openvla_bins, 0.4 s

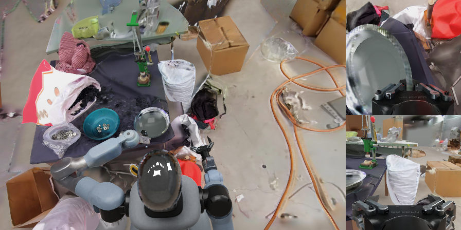R 168 144 1343, -18 -69 70, 98 -20 6, 103. L -178 149 1435, 18 7 98, -22 97 -3, 13. Camera 1360, -2 -52 -85

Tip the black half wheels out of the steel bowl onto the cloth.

128 128 128 128 128 128 255 125 138 140 131 125 132 0
